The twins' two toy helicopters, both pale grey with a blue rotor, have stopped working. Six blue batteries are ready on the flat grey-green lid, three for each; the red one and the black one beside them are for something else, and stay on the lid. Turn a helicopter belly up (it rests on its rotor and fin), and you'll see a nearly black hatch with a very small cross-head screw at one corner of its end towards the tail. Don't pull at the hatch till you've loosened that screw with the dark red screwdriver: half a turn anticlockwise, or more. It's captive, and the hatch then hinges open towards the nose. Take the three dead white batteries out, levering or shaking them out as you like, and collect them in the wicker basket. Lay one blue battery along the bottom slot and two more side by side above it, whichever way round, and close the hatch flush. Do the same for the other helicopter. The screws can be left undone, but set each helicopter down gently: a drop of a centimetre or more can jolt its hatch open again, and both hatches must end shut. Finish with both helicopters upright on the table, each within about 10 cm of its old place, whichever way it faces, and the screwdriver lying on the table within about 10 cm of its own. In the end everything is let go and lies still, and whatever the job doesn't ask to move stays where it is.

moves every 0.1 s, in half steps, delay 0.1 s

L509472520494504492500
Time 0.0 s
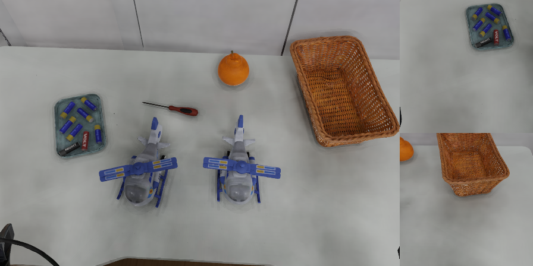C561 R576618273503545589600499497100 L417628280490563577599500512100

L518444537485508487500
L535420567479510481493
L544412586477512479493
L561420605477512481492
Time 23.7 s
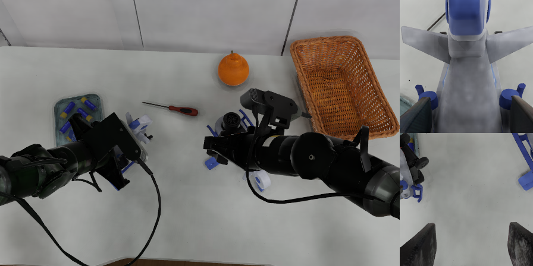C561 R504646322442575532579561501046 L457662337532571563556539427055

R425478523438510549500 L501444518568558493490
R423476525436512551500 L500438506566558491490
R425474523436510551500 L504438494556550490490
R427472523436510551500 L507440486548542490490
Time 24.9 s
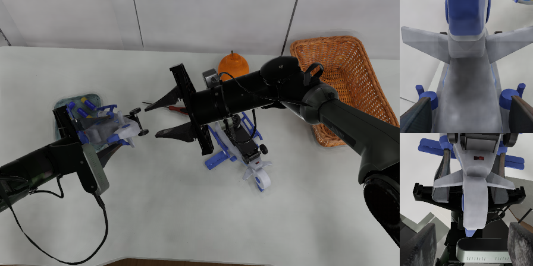C561 R477635331407537494532570436046 L456652337562538569533567433055

R504500504 L502488502
R504500504 L502492504
R504502504 L500496504
L498498504
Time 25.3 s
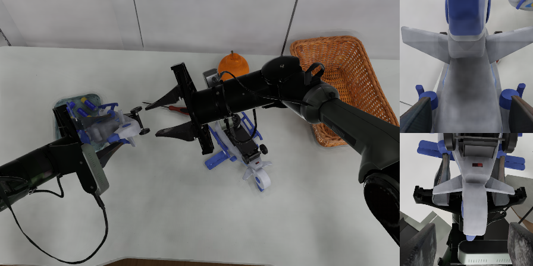C561 R477635331407536494531570435046 L456651337563536569533568434055

L496498504
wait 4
R478510501498504498500
R458522500496508496500
R450528500496510494500
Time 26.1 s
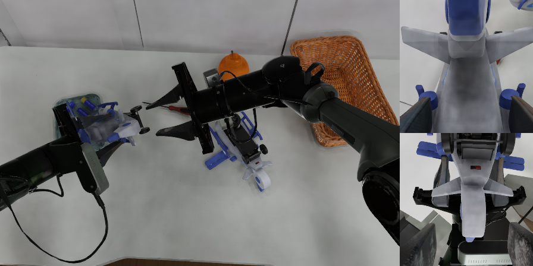C561 R476635332407536495530569435046 L456650337563536569533568434055

R448528498498508494500
R458522500498506496500
R464516504
R478510505
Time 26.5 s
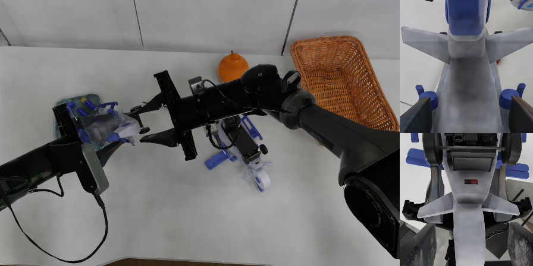C561 R469639331407537496530568433046 L456650337563536569533568434055

R486508505
R492504502
R494504502
R496502502500504498460
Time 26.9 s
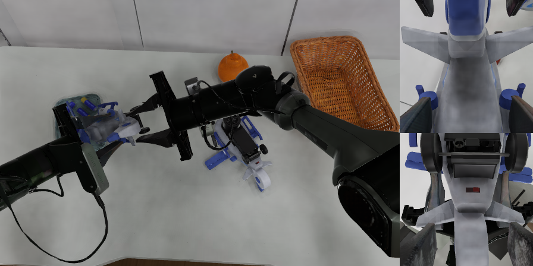C561 R468640331407537496530568433046 L456650337563536569533568434055

R496502502500504498460
R496502502500502498469
R496502500500502500485
R496502500500502500485
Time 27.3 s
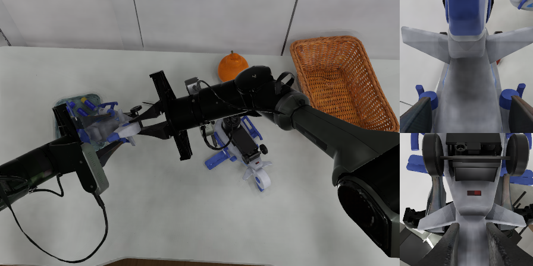C561 R467640332407538497530568433016 L456650337563536569533568435055

R498502500500502500485
hold
hold
hold
hold
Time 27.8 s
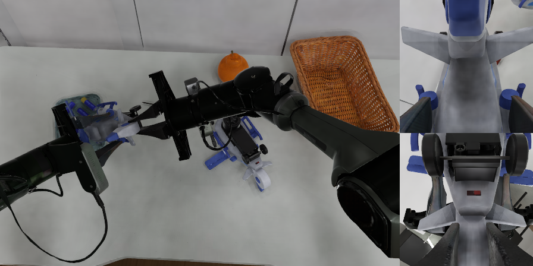C561 R467640332407537498529568432016 L456650337562536569533568435055

L502500500498500498514
L502500500498500498514
L502500500500500498512
R500492498 L500506496
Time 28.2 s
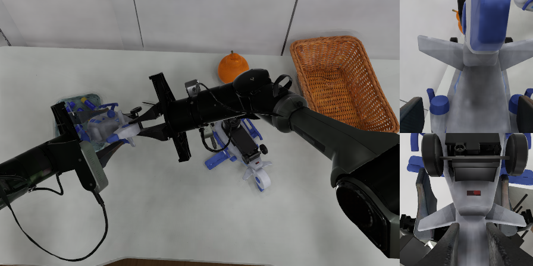C561 R467642332408539499529567432016 L456649338563535570534568435068

R500488496 L500508496
R500490496 L500508496
R500490498 L500508496
R500490496 L500508496
